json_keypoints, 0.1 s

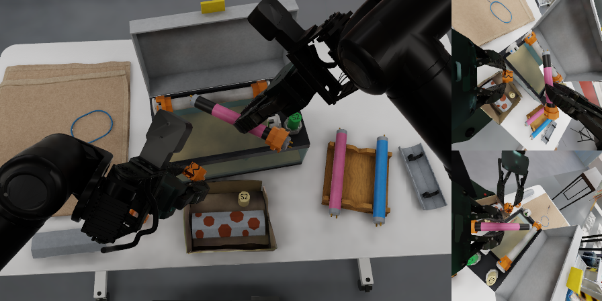R 493 -27 201, 5 55 -83, 81 -50 -29, 24. L 406 72 140, 44 -30 -85, -56 -83 1, 41. Camera 152 5 824, 41 0 -91, -2 -100 -1
{"right": {"points": [487.3, -93.3, 300.8, 475.4, -15.8, 207.2, 511.2, -38.0, 194.7]}, "left": {"points": [353.3, 108.1, 241.4, 389.1, 46.7, 140.0, 423.0, 97.2, 139.7]}}

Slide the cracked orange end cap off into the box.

{"right": {"points": [480.1, -114.4, 305.6, 482.5, -34.7, 213.8, 508.6, -59.7, 200.9]}, "left": {"points": [342.5, 85.0, 227.1, 384.3, 28.4, 126.0, 408.1, 78.6, 123.1]}}
